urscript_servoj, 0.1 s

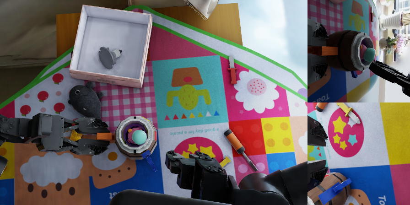R joints -58 -46 116 -137 77 28 78, 247 -68 87, 38 10 -92, 13 98 15, 27. L joints -10 48 -37 -84 18 -15 -64, 314 126 66, -7 -88 -47, -100 8 1, 16. Camera 144 16 1115, 23 -2 -97, -9 -100 0
servoj([-1.0042, -0.8007, 2.0293, -2.3871, 1.3420, 0.4871, 1.3590]) # right
rq_move(171) # right
servoj([-0.1743, 0.8423, -0.6403, -1.4632, 0.3077, -0.2669, -1.1237]) # left
rq_move(205) # left

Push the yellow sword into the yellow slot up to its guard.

servoj([-0.9968, -0.8574, 1.9645, -2.4018, 1.1858, 0.5453, 1.3218]) # right
rq_move(168) # right
rq_move(255) # left
